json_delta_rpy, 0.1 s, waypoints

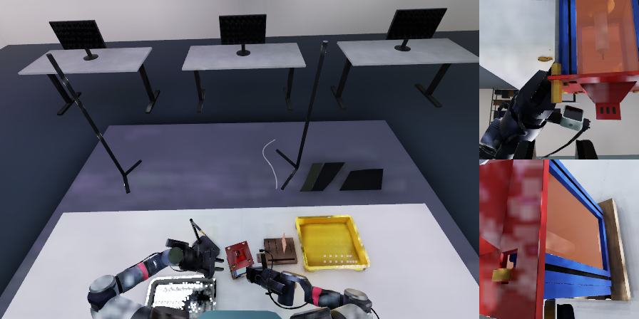R 305 -30 102, 46 64 -62, 26 -76 -60, 7. L 295 99 210, 5 -83 -56, 100 6 -1, 25. Camera -84 -27 1337, 69 3 -73, 1 -100 -3

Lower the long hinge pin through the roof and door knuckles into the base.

{"right": {"position": {"x": 1.0, "y": -1.6, "z": -1.5}, "rotation": {"roll": 16.8, "pitch": 6.0, "yaw": 0.6}, "grip": 0.00}, "left": {"position": {"x": 0.7, "y": 0.1, "z": -0.3}, "rotation": {"roll": 0.6, "pitch": 0.0, "yaw": 0.3}, "grip": 0.56}}
